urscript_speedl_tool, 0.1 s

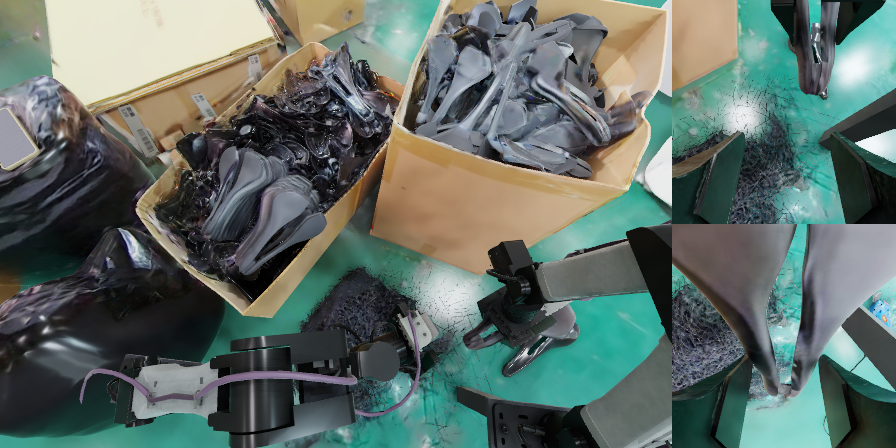R 322 742 43, 28 95 -13, 42 -24 -88, 54. L 159 702 21, 89 31 33, 41 -23 -88, 70. Camera 1063, -5 93 37, 100 5 0

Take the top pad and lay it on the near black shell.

speedl(in_tool([0.049, 0.043, 0.123, -0.03, -0.08, -0.13]), a=5) # right
rq_move(216) # right
speedl(in_tool([0.004, 0.005, 0.008, 0.00, 0.00, 0.00]), a=5) # left
rq_move(52) # left
